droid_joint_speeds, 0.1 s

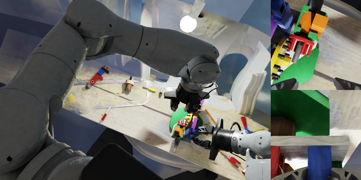R joints -75 -63 60 -70 166 14 -78, 312 -78 97, -20 68 -70, -96 -29 0, 22. L joints 19 -68 12 -78 -1 3 -71, 344 19 164, -26 -9 -96, -60 80 8, 34. Camera 78 26 972, 27 19 -94, 59 -81 0

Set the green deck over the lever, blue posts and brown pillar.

[0.00, 0.00, 0.00, 0.00, 0.00, 0.00, 0.00, 1.00, 0.15, 0.73, 0.01, -0.65, -0.10, 1.07, 0.24, 0.36]
